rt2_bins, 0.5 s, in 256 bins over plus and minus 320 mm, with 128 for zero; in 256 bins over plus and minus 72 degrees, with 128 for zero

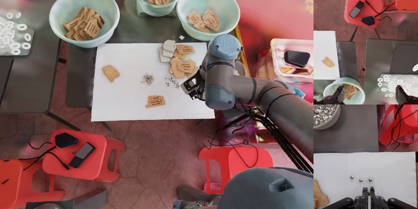R 474 -254 47, -1 1 -100, -100 5 1, 6. L 374 373 418, 45 2 -89, -2 100 1, 87. Camera 178 -44 768, 32 -5 -95, -3 -100 4

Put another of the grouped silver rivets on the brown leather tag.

0 128 129 128 128 128 128 254 128 128 128 128 128 128 1
